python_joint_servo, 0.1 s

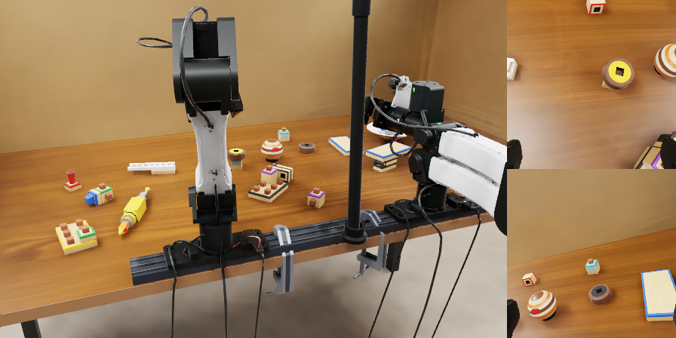R joints -3 1 1 -1 -9 17, 243 -231 190, 99 12 -4, 10 -95 -31, 95. L joints -12 66 51 -33 2 -10, 315 166 191, 65 -20 -74, -13 -98 15, 86. Camera -722 420 517, 87 -30 -40, -33 -95 -1
right.servo_j([-0.046, 0.023, 0.021, -0.023, -0.155, 0.291])
right.gripper.move(0.095)
left.servo_j([-0.217, 1.150, 0.896, -0.576, 0.033, -0.183])
left.gripper.move(0.086)

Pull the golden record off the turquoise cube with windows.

left.servo_j([-0.273, 1.410, 1.138, -0.690, 0.003, -0.128])
left.gripper.move(0.085)
